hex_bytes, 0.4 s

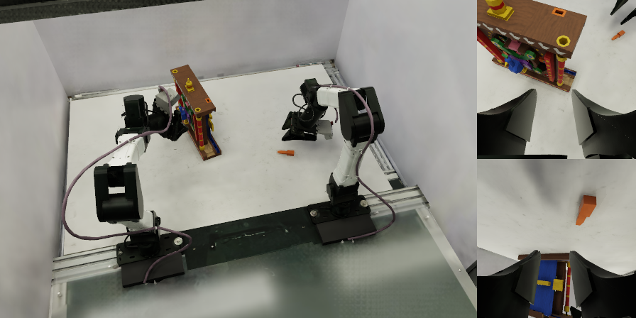R 172 1073 973, -30 95 13, -7 11 -99, 41. L -193 941 896, 63 34 70, 75 0 -67, 50. Camera 1148, 0 78 62, 100 0 0

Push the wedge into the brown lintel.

87185B92C7D184C81C8238048007FF800800800694
